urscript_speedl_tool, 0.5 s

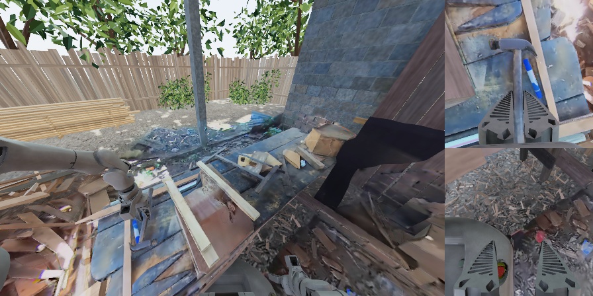R 320 926 185, 0 94 34, 100 0 1, 119. L -411 683 358, -1 100 0, -96 -1 -30, 27. Base. Camera 748, 0 54 84, 100 -1 0

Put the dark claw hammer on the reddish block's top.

speedl(in_tool([0.000, 0.000, 0.000, 0.00, 0.00, 0.00]), a=5) # right
rq_move(3) # right
speedl(in_tool([0.001, -0.004, -0.001, 0.01, 0.01, -0.01]), a=5) # left
rq_move(255) # left
set_base([0.000, 0.000, 0.000])
